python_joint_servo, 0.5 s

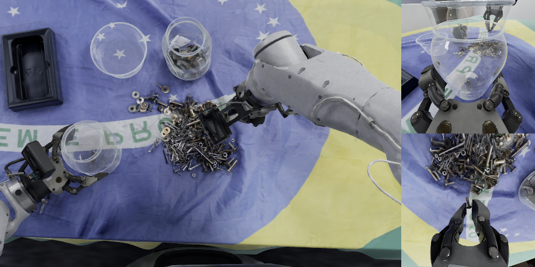R joints 6 -78 -43 -62 -46 -50 4, 441 -73 51, -14 23 -96, 87 50 0, 11. L joints 91 -56 -74 -67 91 -40 48, 358 236 61, 61 -78 -10, -79 -61 0, 109. Camera 216 6 1050, 18 0 -98, 2 -100 0
right.servo_j([0.105, -1.356, -0.757, -1.080, -0.807, -0.864, 0.063])
right.gripper.move(0.011)
left.servo_j([1.592, -0.973, -1.299, -1.174, 1.596, -0.691, 0.833])
left.gripper.move(0.109)

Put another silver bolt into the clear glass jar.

right.servo_j([0.239, -1.358, -0.723, -1.234, -0.555, -0.853, 0.268])
right.gripper.move(0.000)
left.gripper.move(0.090)
